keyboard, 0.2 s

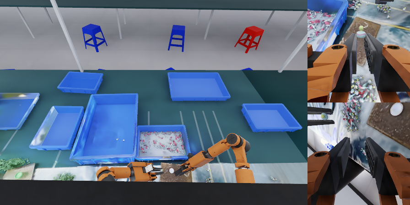R 147 803 237, -59 79 -17, 75 62 23, 23. L 48 815 247, 70 68 23, 31 0 -95, 10. Base. Camera 971, 1 74 67, 100 -2 0

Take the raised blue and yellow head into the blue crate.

R> d48 f11 s20 i2 e1 l7 L> a37 r9 w13 k2 q3 j1 x10
